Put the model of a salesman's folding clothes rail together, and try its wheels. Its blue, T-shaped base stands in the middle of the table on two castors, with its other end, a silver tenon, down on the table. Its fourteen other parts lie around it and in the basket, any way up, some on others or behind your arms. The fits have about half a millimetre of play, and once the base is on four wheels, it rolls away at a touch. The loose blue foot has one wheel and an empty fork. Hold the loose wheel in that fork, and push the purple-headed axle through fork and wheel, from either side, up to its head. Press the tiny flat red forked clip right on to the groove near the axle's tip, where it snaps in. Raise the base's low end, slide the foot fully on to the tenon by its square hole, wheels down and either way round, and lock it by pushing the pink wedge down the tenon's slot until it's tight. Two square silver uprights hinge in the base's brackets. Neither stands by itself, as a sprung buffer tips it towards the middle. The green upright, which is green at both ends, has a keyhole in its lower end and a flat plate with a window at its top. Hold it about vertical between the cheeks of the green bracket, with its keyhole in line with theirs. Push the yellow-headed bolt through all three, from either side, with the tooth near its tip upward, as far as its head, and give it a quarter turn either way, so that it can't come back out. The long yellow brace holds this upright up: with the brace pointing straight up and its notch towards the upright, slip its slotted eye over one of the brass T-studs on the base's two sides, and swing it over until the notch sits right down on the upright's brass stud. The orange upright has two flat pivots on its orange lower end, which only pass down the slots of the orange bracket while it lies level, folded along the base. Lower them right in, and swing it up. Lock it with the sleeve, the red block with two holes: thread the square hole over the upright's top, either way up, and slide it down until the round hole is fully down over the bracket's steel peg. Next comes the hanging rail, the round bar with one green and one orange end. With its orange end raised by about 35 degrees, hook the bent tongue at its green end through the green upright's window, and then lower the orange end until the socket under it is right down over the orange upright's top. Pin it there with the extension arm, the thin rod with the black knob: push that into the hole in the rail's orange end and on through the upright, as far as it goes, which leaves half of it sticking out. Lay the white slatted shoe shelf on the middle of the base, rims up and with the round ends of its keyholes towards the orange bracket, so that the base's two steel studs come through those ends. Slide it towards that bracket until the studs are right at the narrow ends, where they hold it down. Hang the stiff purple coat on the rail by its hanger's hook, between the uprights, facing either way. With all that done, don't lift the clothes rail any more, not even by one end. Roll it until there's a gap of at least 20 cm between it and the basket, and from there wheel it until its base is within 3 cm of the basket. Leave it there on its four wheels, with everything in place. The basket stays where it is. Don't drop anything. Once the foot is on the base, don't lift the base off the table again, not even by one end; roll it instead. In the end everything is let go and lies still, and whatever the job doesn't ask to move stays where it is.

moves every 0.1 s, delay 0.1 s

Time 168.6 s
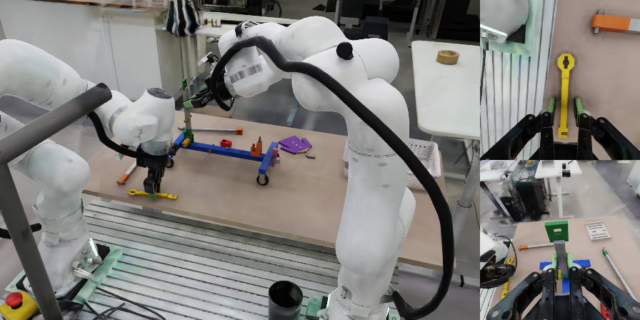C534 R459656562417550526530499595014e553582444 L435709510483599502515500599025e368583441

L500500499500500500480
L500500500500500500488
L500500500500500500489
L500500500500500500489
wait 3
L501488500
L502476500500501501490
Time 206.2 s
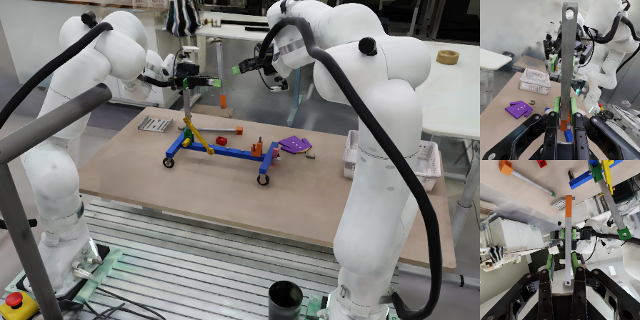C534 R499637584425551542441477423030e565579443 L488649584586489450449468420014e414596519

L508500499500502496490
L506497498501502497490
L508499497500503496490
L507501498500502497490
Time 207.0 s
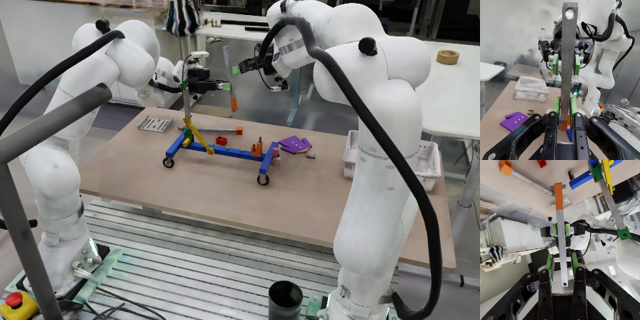C534 R499637584425551542441477423030e565579443 L495650583582482445442475422014e419602523

hold
L499497501
L499497500
L499498499
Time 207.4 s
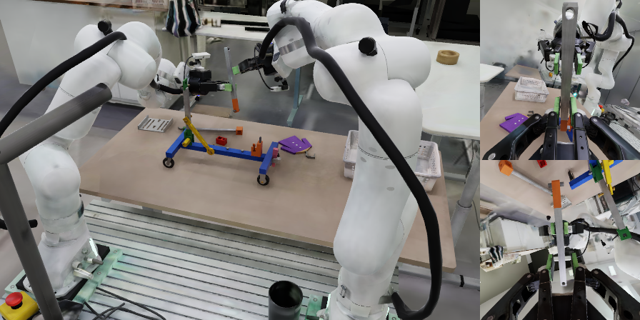C534 R499637584425551542441477423030e565579443 L496651583581482445442476423014e419603523

hold
hold
R494504503
R490507506
R491507506
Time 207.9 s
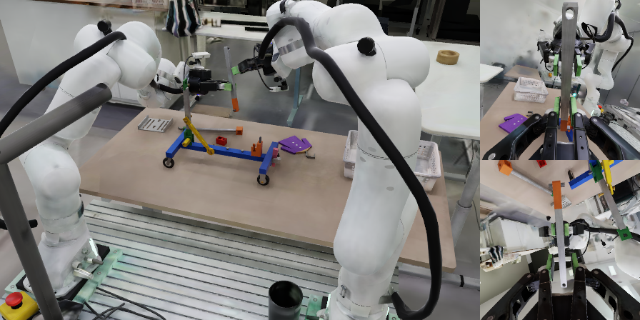C534 R498638584425551542441477423030e564579444 L496650583581481444441475423014e419603523

R494504505
R495502503
R494504504500499501500
R495505504
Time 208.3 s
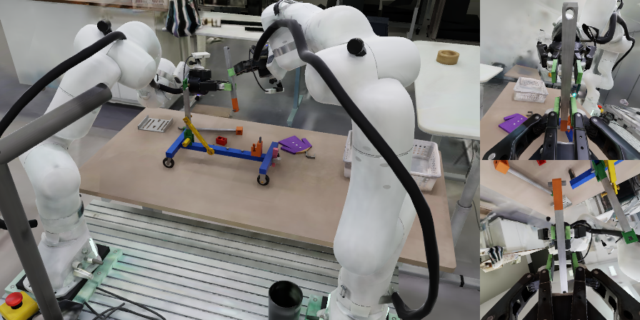C534 R495640586425551542441477423030e561581446 L496650583581481444441475423014e419603523

R496503504
R496502502
R494503502
R496503503
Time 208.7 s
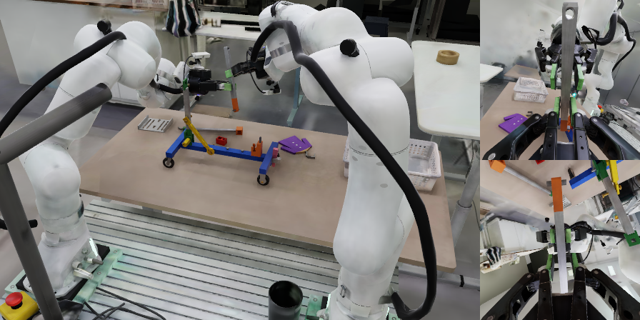C534 R493642587424550541442476422030e559582448 L496650583581481444441475423014e419603523

R498500502
hold
hold
hold
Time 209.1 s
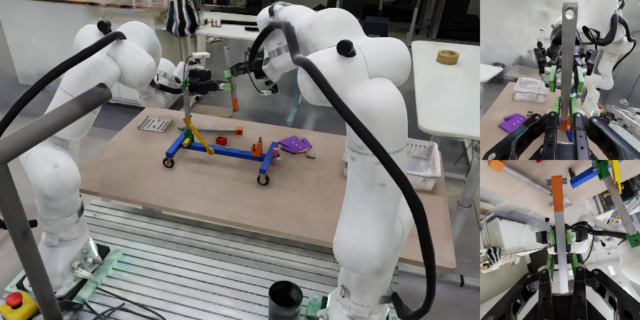C534 R492642588424550541442476422030e558582448 L496650583581481444441475423014e419603523

hold
R501500499500500500470
R501499499500500500470
R500500499500500500473
R500501500500500500482
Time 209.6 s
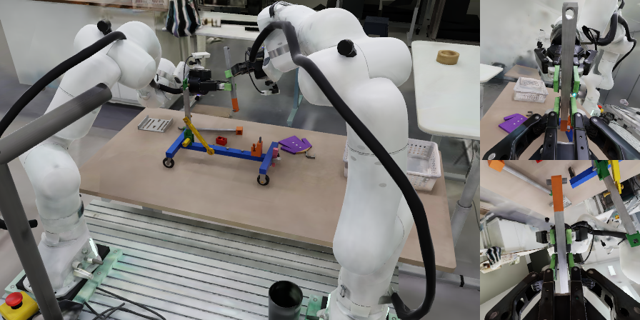C534 R492642588424550541442476422017e558582448 L496650583581481444441475423014e419603523

R500501500500500499485
R500501500500500499485
R500501500500500500485
hold
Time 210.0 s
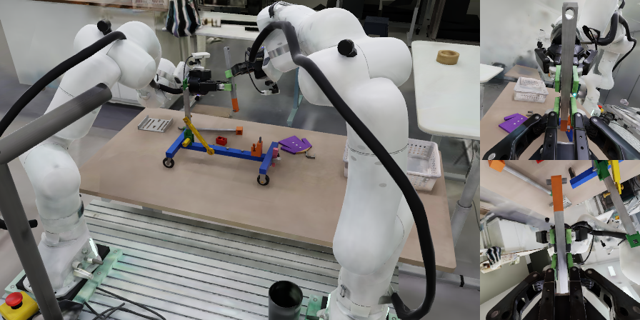C534 R492642588424550541442476422015e558582448 L496650583581481444441475423014e419603523

hold
hold
L500499501500500500514
L500499501500500500514
